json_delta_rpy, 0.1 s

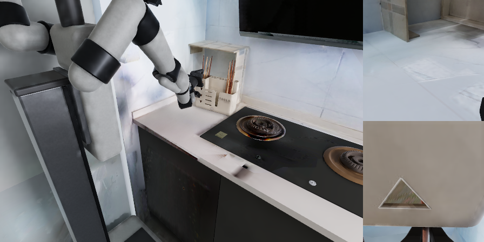R 628 68 213, 93 16 32, -16 99 -2, 5. L 401 156 502, 79 2 -61, -61 1 -79, 89. Camera -265 -654 557, 62 61 -49, 70 -72 -1

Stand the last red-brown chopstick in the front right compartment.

{"right": {"position": {"x": -0.8, "y": 0.9, "z": -0.3}, "grip": 0.00}}
